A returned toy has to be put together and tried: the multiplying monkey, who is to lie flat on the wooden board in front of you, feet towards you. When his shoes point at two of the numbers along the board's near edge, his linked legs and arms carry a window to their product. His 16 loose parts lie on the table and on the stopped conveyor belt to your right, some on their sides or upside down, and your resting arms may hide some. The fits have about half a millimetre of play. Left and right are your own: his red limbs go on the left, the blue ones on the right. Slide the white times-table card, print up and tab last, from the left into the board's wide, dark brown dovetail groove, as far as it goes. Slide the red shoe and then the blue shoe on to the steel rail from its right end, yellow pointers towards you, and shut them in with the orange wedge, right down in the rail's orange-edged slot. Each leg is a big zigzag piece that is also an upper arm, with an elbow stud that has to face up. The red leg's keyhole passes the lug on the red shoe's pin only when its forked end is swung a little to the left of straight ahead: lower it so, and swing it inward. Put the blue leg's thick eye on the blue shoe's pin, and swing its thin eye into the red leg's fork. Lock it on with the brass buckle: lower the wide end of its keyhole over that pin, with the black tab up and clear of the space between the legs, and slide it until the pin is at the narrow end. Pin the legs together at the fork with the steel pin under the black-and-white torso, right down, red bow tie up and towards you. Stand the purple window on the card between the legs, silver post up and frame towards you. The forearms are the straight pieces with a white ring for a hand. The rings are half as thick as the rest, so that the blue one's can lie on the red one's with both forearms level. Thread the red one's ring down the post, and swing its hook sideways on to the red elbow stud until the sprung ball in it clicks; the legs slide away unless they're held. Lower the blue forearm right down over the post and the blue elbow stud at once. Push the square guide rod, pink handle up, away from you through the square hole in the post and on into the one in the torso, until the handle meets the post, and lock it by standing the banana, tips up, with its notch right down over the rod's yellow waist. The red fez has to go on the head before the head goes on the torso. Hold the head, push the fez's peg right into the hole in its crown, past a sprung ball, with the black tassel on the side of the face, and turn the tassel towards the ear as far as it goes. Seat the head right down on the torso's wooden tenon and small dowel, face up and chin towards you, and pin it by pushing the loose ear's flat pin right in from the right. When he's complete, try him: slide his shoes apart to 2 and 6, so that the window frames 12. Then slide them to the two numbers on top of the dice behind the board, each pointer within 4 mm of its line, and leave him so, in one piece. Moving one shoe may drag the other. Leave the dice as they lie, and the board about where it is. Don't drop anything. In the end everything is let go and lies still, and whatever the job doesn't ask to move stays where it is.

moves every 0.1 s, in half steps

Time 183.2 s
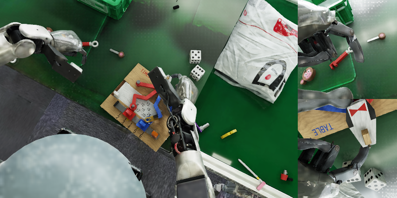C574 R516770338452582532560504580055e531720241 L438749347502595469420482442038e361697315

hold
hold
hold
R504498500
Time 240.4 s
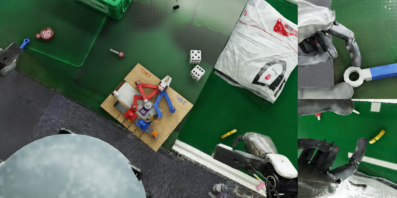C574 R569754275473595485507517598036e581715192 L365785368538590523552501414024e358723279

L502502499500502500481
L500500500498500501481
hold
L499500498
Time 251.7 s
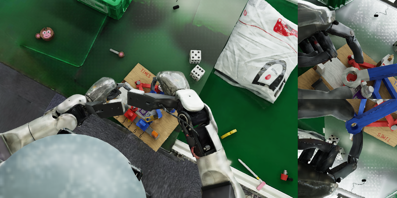C574 R503745322467594499487496599019e549718239 L481753318576564485469515406035e384735271

R538540491500520522490 L470474506
R549558483498522528490 L455472513500502504500
R547560482498522528490 L450474515502506508500
R549560481498522528490 L443486530504516518505
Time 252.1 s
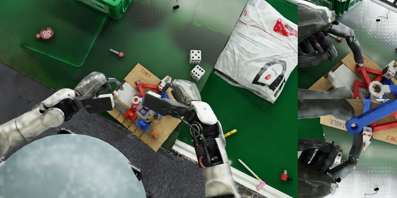C574 R511753320452587505501495600019e550724231 L474748320574566484467515407035e377733273

R547558482501522529490 L441498539504524527505
R547560482500522527490 L440498551506524530500
R544562481499520525490 L442498550508524530500
R528558489499514516490 L442498550508524530500
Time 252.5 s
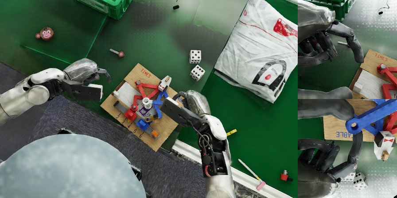C574 R521766317436575515518496598019e550728224 L461748329552581473445507417037e368725288

R513552494499506507490 L442500550506524530500
R499526498 L442498550508524530500
R498506501 L444498549508526530500
R499498503 L466498532504514518500
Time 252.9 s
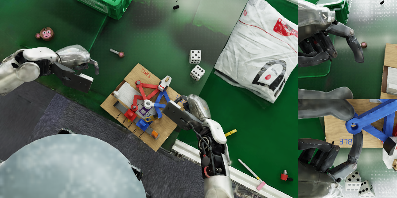C574 R522771316435574516520497598019e549728224 L450749338530590469431498428037e363716300

L472496529503510516500
R499496503 L466502525502516519500
R499496503 L465498533504514518500
L480498519503508510500
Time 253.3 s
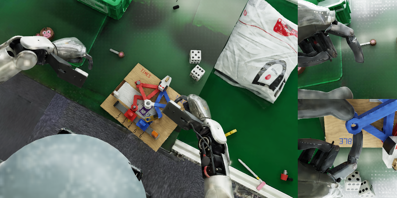C574 R522771316435574516520497598019e549728224 L444749342516594469425491434037e363711306

L485498514502508508500
L480500514501508511500
L482500518503506510500
L486500513502506508500
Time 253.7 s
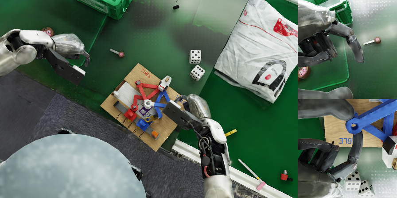C574 R522771317435574516520496598019e549728224 L441749345508595469422487438037e363708309

L487500511501506506500
L489498510500504504500
L488500508500502504500
L490500507501504506500
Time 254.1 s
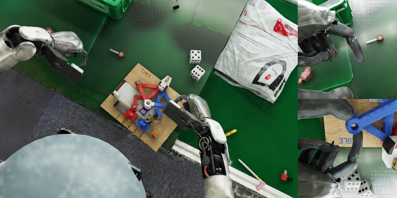C574 R522771317435574516520496598019e549728224 L439749346504595469421484441037e363706310

L490502507501504506500
L495500507
L495500504
hold
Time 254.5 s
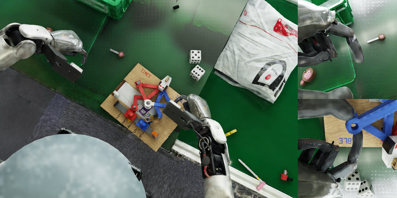C574 R522770317435574516520496598019e548728224 L438749347502595469420483442037e363705311

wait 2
R500502500
R500506500504500500490
R501508502506498499490
R498510501504498500490
R498504501
